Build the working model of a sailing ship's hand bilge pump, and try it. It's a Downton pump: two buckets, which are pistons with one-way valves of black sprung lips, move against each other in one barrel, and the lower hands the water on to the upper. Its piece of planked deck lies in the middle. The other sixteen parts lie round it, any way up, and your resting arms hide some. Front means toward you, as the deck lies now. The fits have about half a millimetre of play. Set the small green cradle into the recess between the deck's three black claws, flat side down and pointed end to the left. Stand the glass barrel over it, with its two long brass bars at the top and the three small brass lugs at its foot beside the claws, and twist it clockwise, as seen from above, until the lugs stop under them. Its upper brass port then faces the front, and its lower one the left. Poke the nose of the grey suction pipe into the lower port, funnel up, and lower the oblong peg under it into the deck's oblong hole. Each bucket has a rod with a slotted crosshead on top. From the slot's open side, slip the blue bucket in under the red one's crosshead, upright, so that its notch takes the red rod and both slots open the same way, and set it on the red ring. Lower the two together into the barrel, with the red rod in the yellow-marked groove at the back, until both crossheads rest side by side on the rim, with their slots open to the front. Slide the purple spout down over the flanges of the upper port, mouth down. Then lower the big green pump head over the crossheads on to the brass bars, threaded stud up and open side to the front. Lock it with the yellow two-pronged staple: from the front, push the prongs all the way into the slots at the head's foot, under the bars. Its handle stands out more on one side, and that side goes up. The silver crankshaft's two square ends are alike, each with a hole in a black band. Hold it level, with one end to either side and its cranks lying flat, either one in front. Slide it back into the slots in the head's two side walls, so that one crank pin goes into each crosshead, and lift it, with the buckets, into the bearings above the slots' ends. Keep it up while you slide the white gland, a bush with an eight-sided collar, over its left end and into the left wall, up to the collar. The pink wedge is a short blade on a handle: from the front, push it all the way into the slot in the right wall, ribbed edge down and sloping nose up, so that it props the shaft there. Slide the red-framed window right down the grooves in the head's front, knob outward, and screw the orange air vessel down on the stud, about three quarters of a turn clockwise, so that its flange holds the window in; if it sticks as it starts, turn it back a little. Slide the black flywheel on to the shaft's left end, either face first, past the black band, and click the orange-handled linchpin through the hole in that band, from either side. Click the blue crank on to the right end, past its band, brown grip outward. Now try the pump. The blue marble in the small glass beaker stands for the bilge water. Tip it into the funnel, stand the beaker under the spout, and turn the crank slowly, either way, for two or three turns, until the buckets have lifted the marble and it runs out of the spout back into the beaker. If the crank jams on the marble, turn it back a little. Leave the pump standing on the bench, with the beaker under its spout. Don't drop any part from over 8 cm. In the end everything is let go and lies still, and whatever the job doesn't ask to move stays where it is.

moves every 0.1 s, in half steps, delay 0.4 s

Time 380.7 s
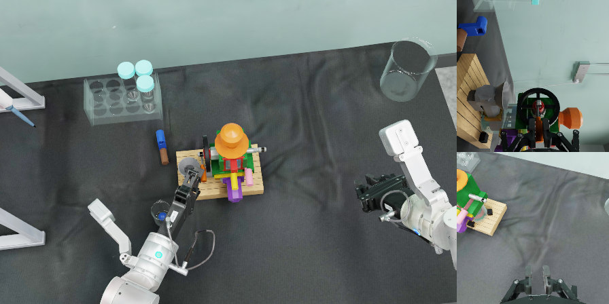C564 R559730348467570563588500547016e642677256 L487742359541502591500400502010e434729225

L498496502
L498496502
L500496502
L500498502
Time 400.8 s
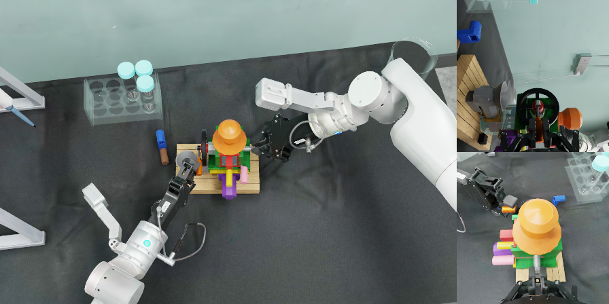C564 R513740369429570502502499600007e600681300 L485741363549503587501400503010e431727230

R504500499536498500493 L503500496
R504500499539498498493 L503502496
R505500497539500498493 L501502496
R505500497538500500493 L501502496
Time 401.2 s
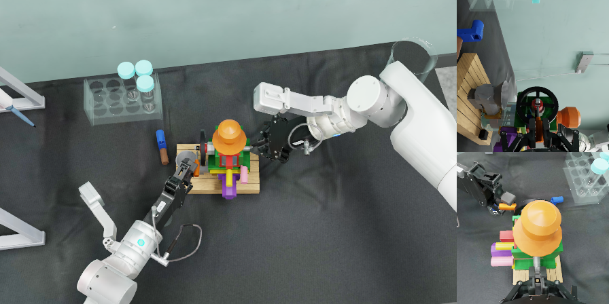C564 R512740369429570510502488599007e603681298 L484741362551505586501400505010e429727230

R505500497538500500493
R505500497538500500493
R505500497536500500493
R505500497536500500493
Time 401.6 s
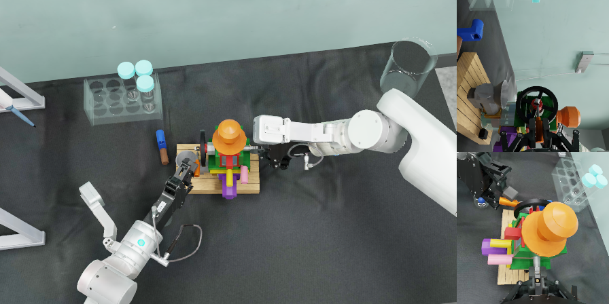C564 R512740369429565528501461592007e611683293 L484741362551505586501400505010e429727230

R503502496538500500493
R503502496538500500493
R503502496536500500493
R502502498536500500493
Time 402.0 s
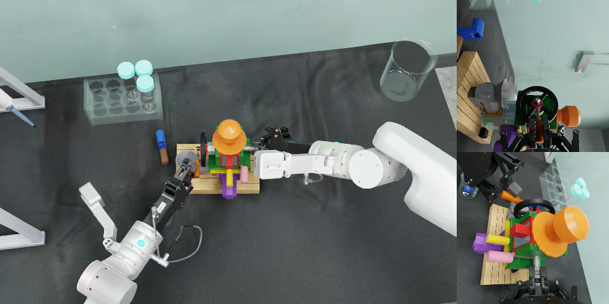C564 R512740369429555545500436577007e617685289 L484741361551505586501400505010e429727229

R502502498536500500493
R502502498536502500493
R504502499536502500493
R502502498538500500493
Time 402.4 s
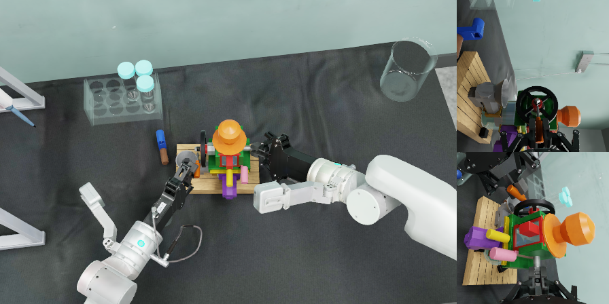C564 R512740369429540558500417556007e619688286 L484741361551505586501400505010e429727229

R500502498538500500493e490532488
R500502500536500502493e485534491
R500504500534500502493
R500502500535500500493
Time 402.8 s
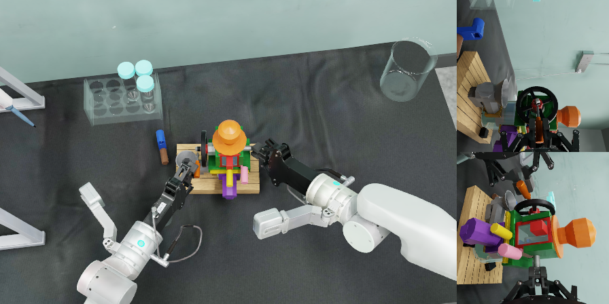C564 R513740369429522567500405531007e618692284 L484741361551505586501400505010e429727229

R500502500520502501493
hold
hold
hold
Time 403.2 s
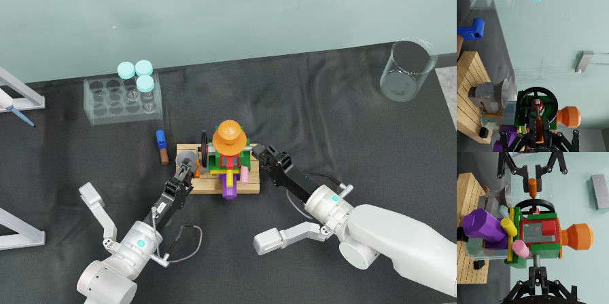C564 R513740369429503570500400504007e616697282 L484741361551505586501400505010e429727229

hold
L504502503504500499491
L506502503506500499491
L507504505
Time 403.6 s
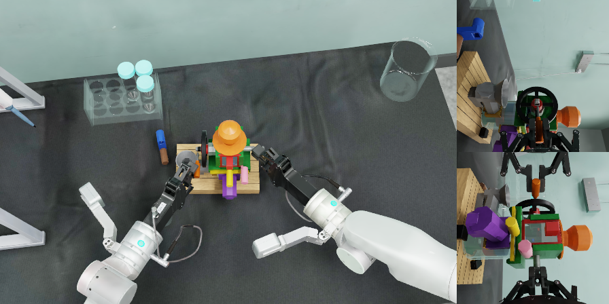C564 R513740369429501571501400502007e615699282 L484741361551505586501400505010e429727229

L505500507
L503500507
L503500507
L505500507
L503500507
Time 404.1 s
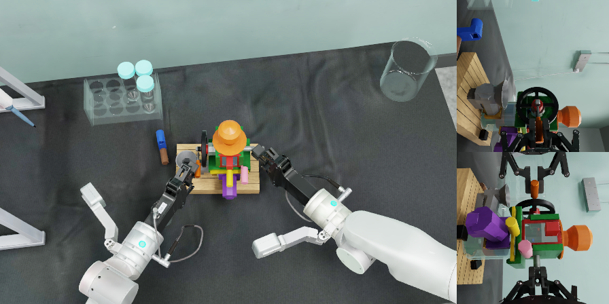C564 R513740369429501571501400502007e615699282 L485741362551502586500400503010e430727230

L503500507
L501500508
L501500506
hold
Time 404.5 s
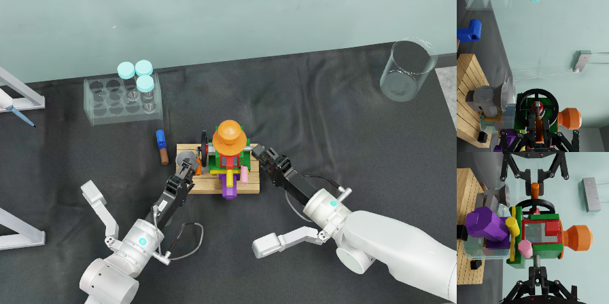C564 R513740369429501571501400502007e615699282 L485741363551502586500400503010e430727231

hold
hold
L501500506500498500491
L501500508
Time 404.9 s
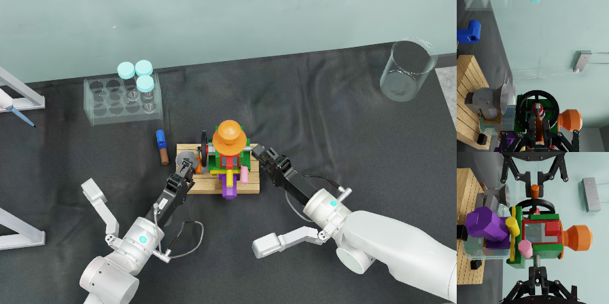C564 R513740369429501571501400502007e615699282 L485741364551502586500400503010e431727232

L500500510500496500491
L500500510
L498500510
L498500510
L499500508
L499500508
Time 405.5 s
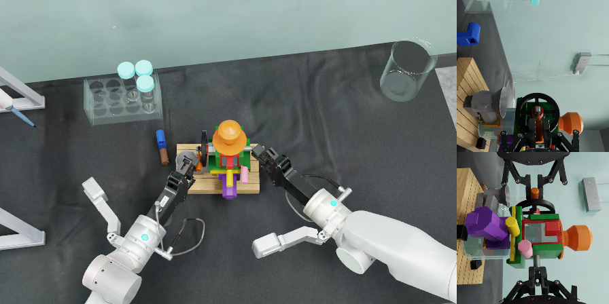C564 R513740369429501571501400502007e615699282 L485741366550502587500400502010e431727233

L499500506
hold
hold
hold
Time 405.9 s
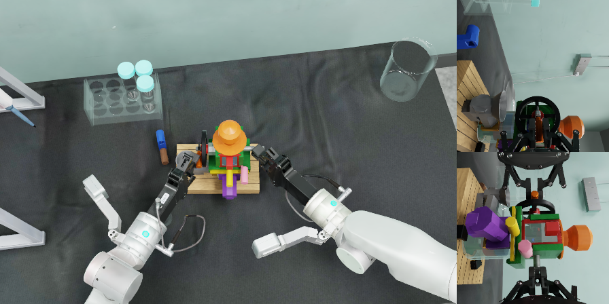C564 R513740369429501571501400502007e615699282 L485741367550502587500400502010e432728234

R498500500500500500514 L498500500498498500514
R498500500500500500508 L498500500498500500512
R498500500500500500506 L498500500500500500510
hold
hold
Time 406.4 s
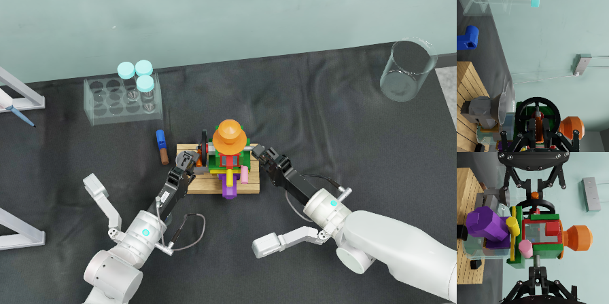C564 R513740369430501571501400502008e615699282 L485741367549503587500400503011e432728234

hold
hold
R515500484 L491498482
R529500471 L482498464
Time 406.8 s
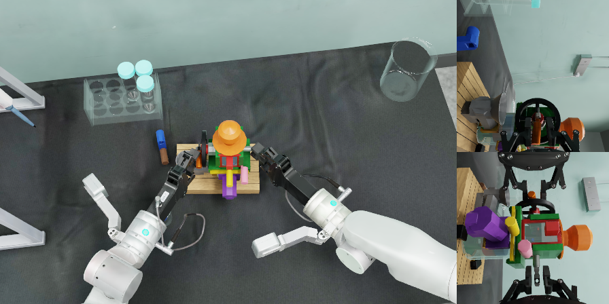C564 R512740369430501571501400502015e616698282 L485741367549503587500400503021e431727233

R543504461496500501500 L473502455499498504500
R546504459491500503500 L472502453499498506500
R545500463479504506500 L469504466495498519500
R542498467468506511500 L467508480492496533500
R537492472465508514500 L470502499494496537500
R536492478465508514500 L474504508492498535500
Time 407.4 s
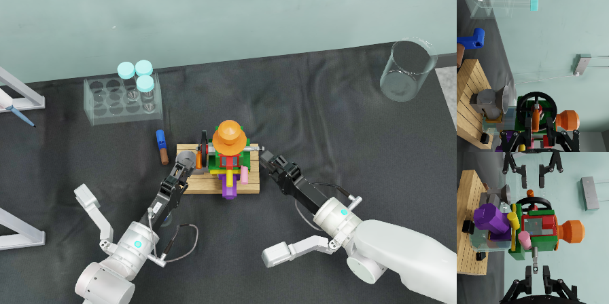C564 R519740363429502571502400505015e621696278 L481741360549504587502400503021e427726228

R532492481465508512500 L478502521494500535500e469476529
R531490485467510513500 L480502525494500537500e469476537
R531488487467512515500 L481504529492502537500
R530490489467514513500 L482504532492504535500
